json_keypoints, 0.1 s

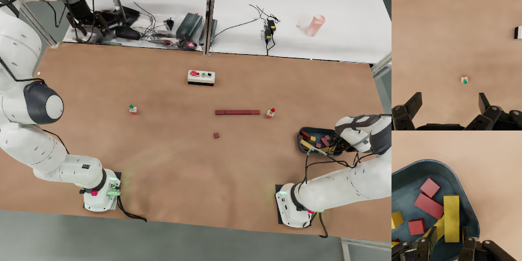R 289 -782 61, 0 0 -100, -45 -89 1, 44. L 584 515 483, 0 -8 -100, -3 -100 8, 88. Camera -141 14 1178, 39 1 -92, 8 -100 2
{"right": {"points": [289.2, -782.0, 181.0, 302.9, -753.9, 60.8, 274.5, -810.8, 61.1]}, "left": {"points": [584.3, 524.8, 602.4, 582.4, 461.8, 487.0, 585.7, 569.2, 478.6]}}

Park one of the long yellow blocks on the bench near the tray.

{"right": {"points": [289.8, -784.9, 177.0, 303.7, -756.7, 56.9, 275.4, -813.8, 57.1]}}
